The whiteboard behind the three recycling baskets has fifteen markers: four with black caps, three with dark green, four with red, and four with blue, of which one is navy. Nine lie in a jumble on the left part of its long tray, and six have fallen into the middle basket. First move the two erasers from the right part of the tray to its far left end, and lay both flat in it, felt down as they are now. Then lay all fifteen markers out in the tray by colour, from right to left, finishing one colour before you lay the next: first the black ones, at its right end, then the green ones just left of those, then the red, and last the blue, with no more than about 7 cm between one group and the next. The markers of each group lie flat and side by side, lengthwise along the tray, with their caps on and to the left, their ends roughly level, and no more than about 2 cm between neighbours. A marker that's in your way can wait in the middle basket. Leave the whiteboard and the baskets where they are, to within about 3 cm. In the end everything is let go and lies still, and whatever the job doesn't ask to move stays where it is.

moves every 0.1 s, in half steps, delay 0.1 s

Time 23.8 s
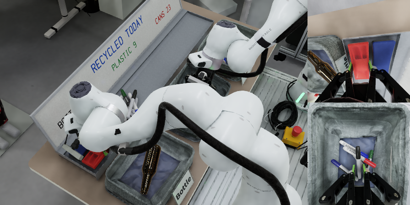C553 R547794473472591470411487543027e659669505 L455789409506600496415507552053e551677361

R501502498500498500472 L498490499
R500500500500498500472 L498480499500500500496
R500500500498500499474 L501468498500500500488
R500500500498500499484 L503464497500500500492
R500484500500500500486 L501466498
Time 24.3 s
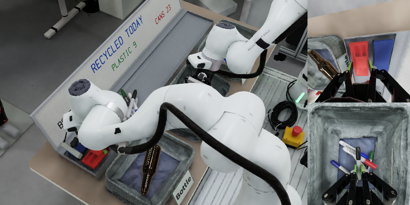C553 R546794473473591470411488543014e660669505 L455784409506600497415507552056e551676360

R502468501500500500486 L501470498
R502434501500500500485 L501484498
R504414501 L501494498
R504388511
R505378519501500496490
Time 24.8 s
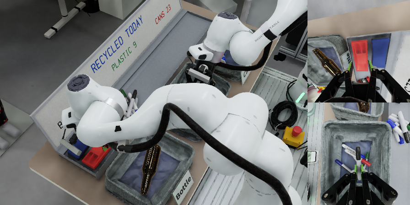C553 R546774473472591469411487543014e669667508 L455781409506600497415507552056e552675358

R504394562505502494490
R502420597508504491490
R500466627509504489490
R501488629510502488490
R500500631510502488490
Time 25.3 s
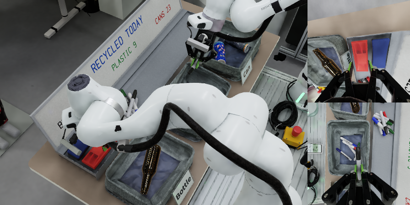C553 R546760501479595476411491545014e675666512 L455781409506600497415507552056e552675358

R498502632509504489490
R497498634509504489490
R500500634510504490490
R497500631510502490490
R498500630509502489490
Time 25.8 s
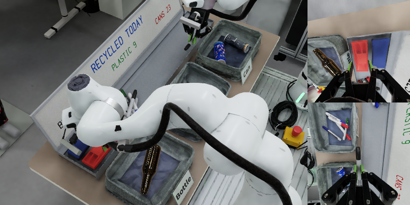C553 R546760532485598484412494547014e668667516 L455781409506600497415507552056e552675358

R500506634509504489490
R498514632509504489490
R498534627510504490490
R496546623510502490490
R496562616509502492490
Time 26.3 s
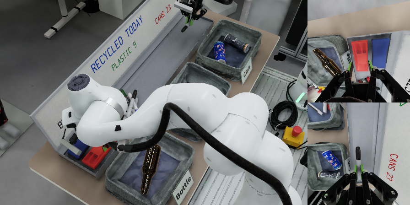C553 R546767566494600493413498550014e656672521 L455781409506600497415507552056e552675358

R496568613508504491490
R497566603506504492490
R494556593508502493490
R497536564505502497490
R499524543
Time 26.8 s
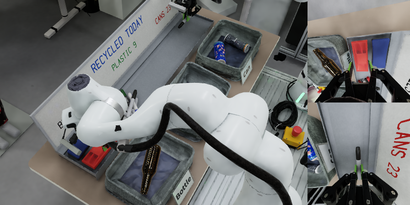C553 R545783592500600500415500552014e642680528 L455781409506600497415507552056e552675358

R499508517
R498500506
hold
hold
hold
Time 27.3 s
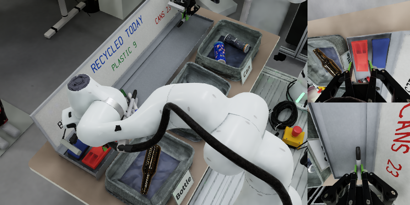C553 R545784594500600500415500552014e640682529 L455781409506600497415507552056e552675358

hold
R506516499
R507530501
R504536501
R497530500
R497514500
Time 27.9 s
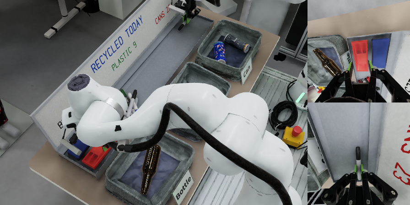C553 R546790593500600500415501552014e639682529 L455781409506600497415507552056e552675358

R499504502
R499500502503500500514
hold
R498486499
R502474501500500500496
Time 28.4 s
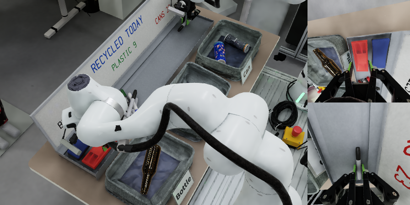C553 R546790593500600500415500552029e639682529 L455781409506600497415507552056e552675358

R499454494500504500489
R496448486498508499491
R476454447497530500500
R461462414496552502500
R450468390494562501500
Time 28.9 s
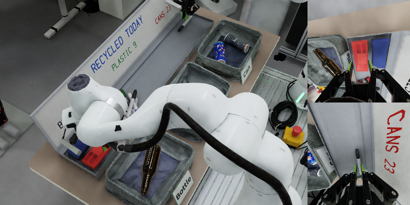C553 R540778581498600498433501574017e641680525 L455781409506600497415507552056e552675358

R453468390493564502500
R452470394492566501510
R452474391492566501510
R449480392491566498516
R448486393491566498507
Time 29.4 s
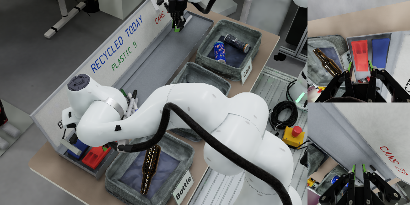C553 R528771555494600492482507598028e641679519 L455781409506600497415507552056e552675358

R448494393491564498507
R449498392491564498500
R448500393490566497500
R446500395488566496500
R445502393488564496500
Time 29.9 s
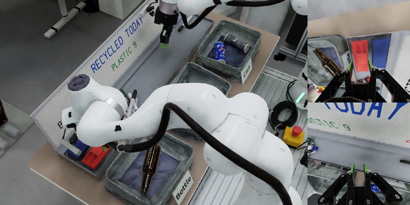C553 R515770526491599487542516589035e636682512 L455781409506600497415507552056e552675358

R446500392488564496500
R446500392488564496500
R446500392488564493500
R446502392488564493500
R446502392486564491500
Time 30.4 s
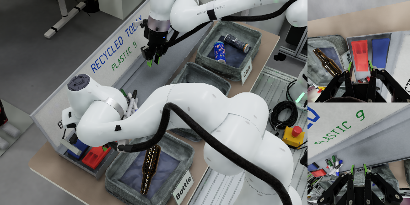C553 R502770497487597482586521547035e629689504 L455781409506600497415507552056e552675358

R446500395486564491500
R446500395485564490500
R451500401486558491500
R455500409486552491500
R468498438491538492500
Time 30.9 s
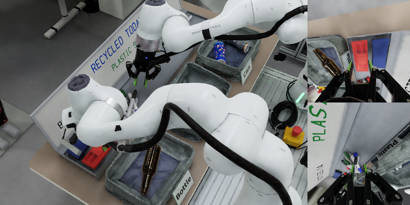C553 R489771470482596477598516491035e621699496 L455781409506600497415507552056e552675358

R477500458494524495500
R490498484498512499500
R497500495
hold
hold
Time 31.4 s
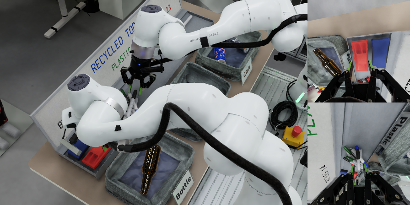C553 R486771465482595476597514480035e618705493 L455781409506600497415507552056e552675358

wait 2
R495516496
R492534491
R489546488
R489546486
R490532490
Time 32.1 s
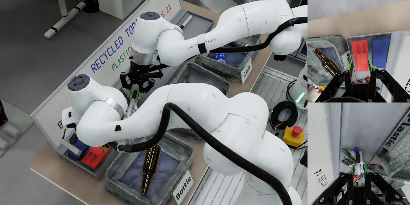C553 R484780463482596477597514480035e616708492 L455781409506600497415507552056e552675358

R492524491
R494512495
R495506496
R498500499498500499464
R500502497498500499464
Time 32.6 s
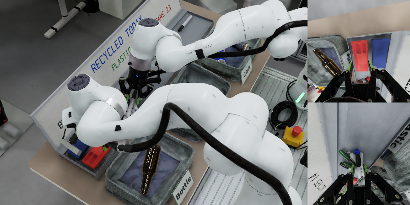C553 R484782462482596477597514480033e615711492 L455781409506600497415507552056e552675358

R500502497498500499467
R498500499500500500477
R498484499500498500485
R498470499500498500485
R512458520504486501485
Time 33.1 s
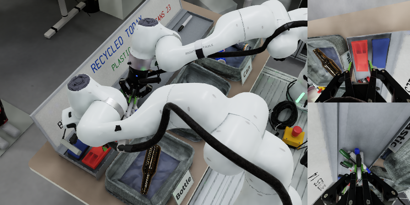C553 R483780462482595476597514481015e616709493 L455781409506600497415507552056e552675358

R524458543509476502490
R544474576513458503490
R554492595519444502490
R558506603520438504490
R557502601519438502490
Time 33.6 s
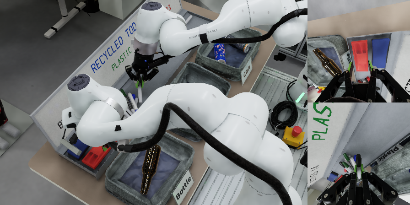C553 R494774484488598485594516529015e622698499 L455781409506600497415507552056e552675358

R558500596517438501490
R557500601517436501490
R557502601517436498490
R559500599515438497490
R559500599514438496490
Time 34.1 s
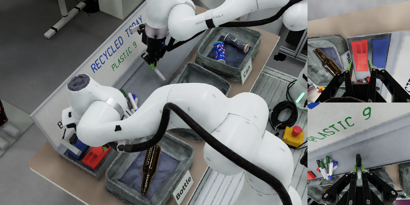C553 R509775511495600495561507579015e629688506 L455781409506600497415507552056e552675358

R559498599512436494490
R557498601512436492490
R556500599512438492490
R556502599510438490490
R559502599510436490490
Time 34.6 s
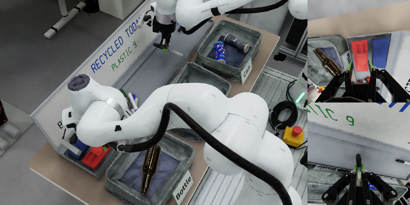C553 R522775535502600504512496599015e635683512 L455781409506600497415507552056e552675358

R556502599509436489490
R556506599507436488490
R556512599507436485490
R555516601507438485490
R554516598505438484490
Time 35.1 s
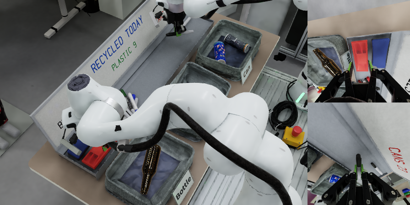C553 R536777562509598515454491588014e640679518 L455781409506600497415507552056e552675358

R554518598504438483490
R551516593504444483490
R546516583503450484490
R533510558502464488490
R523506539501476493490
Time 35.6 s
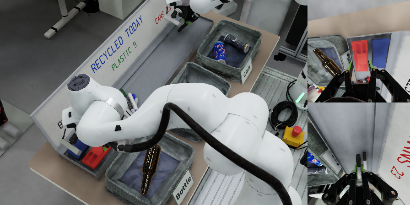C553 R548781584515596523418499557014e643678523 L455781409506600497415507552056e552675358

R509500515500486497490
R503500503
hold
hold
hold
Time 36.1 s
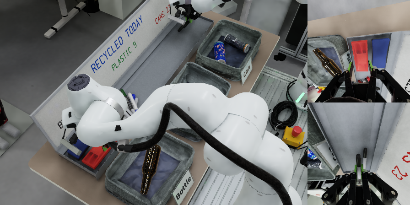C553 R549781586515596524414500552014e643678523 L455781409506600497415507552056e552675358

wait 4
R502516501 L505498509504516495500
R503534500 L513498519509534492500
R502540501 L520496532517550488495
R497532503 L522496533522558489495
R497512503 L525494536524558489494
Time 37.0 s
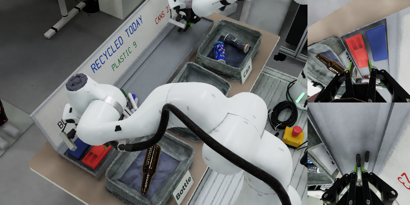C553 R550788586515596523414500552014e642679524 L460780415514599505443504582051e551675359

R499504502 L524494535523558490500
R500502500501502498514 L524494537525558492500
R500500500 L522494536526558493500
R499490502 L524494537529558495495
R499478502500500500496 L524494535531558497495
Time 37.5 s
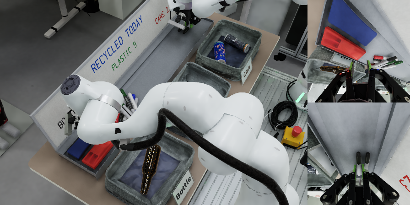C553 R550787586515596524415500552029e642679524 L466778424524596516488487598047e549676359

R500468500500500500489 L525494536532556498494
R504466498500500500491 L524496535532556498500
R501468498 L522494536534556502500
R501472498 L522494536534554502500
R500484500 L524492537536552503495
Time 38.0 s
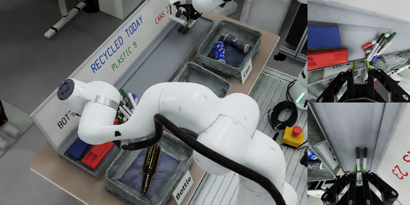C553 R550780586514596524415500552017e644678523 L472777433535589528538459583041e547678360

R503494500 L524494535537552505495
L517496529532542505500
L515496523525532505500
L506496512513516503500
L502498504
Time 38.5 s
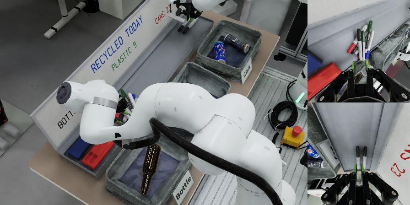C553 R550779586515596524415500552017e644677523 L476776440543583535564445554036e545679360

hold
hold
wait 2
L508514506
L516528513503500500500
L520542519
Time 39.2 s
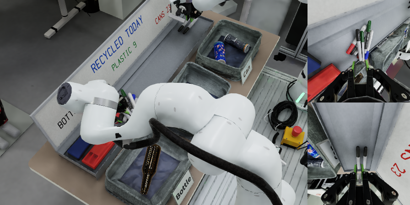C553 R550779586515596524415500552017e644677523 L478779441543583536563444553036e545679361

L520542519
L516532515
L513524513
L506512505
L503506503
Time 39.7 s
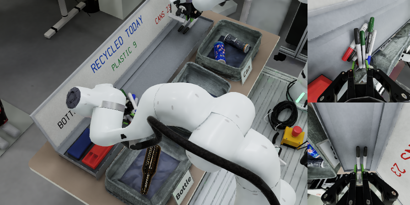C553 R550779586515596524415500552017e644677523 L482786444543583536563444553036e545680363

L502502501502500501464
L502502501502502501464
L502502501502500501468
L500508497499500502478
L500490500499500502486
